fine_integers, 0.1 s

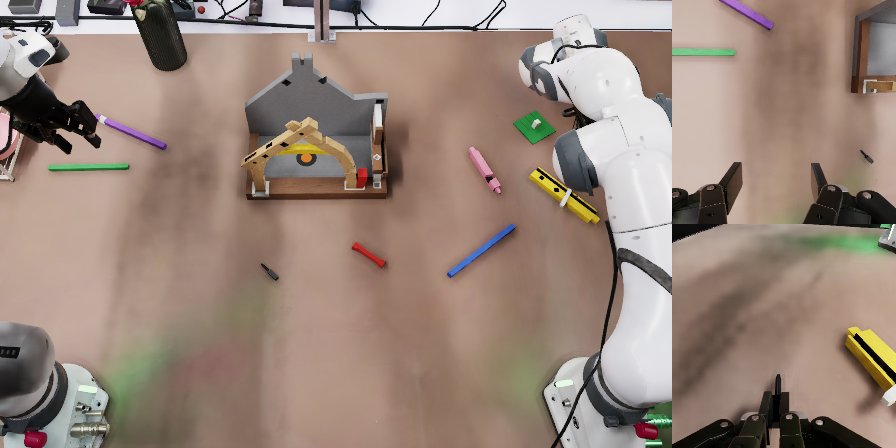R 533 -672 28, -73 -32 -60, -40 91 0, 9. L 412 456 292, -2 -28 -96, -1 -96 28, 60. Camera -188 0 1147, 45 -2 -89, -1 -100 1
53257,-67195,2769,4600,-21720,2259,925,41228,45563,29180,28533,-121,-305,5986

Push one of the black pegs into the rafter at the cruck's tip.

52486,-67032,6071,4575,-21462,2272,13,42110,41810,32883,27057,-1182,-566,5993
